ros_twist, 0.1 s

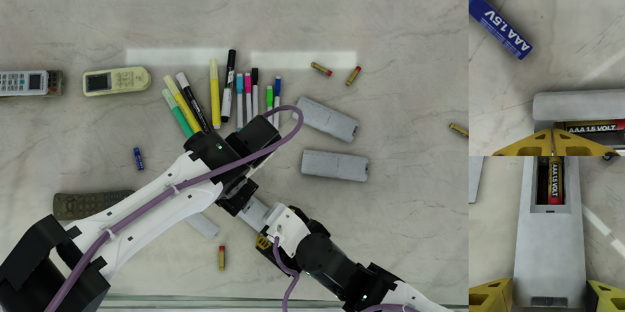R 186 -59 14, 47 58 -67, 77 -64 -1, 44. L 255 25 29, 1 -1 -100, -66 -75 1, 0. Camera 151 -1 847, 20 1 -98, 0 -100 -1

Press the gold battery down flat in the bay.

right_twist: {linear: {x: 0.000, y: 0.000, z: 0.000}, angular: {x: 0.00, y: 0.00, z: 0.00}}
right_gripper: {position: 0.034}
left_twist: {linear: {x: 0.000, y: 0.000, z: 0.000}, angular: {x: 0.03, y: 0.00, z: -0.03}}
left_gripper: {position: 0.000}
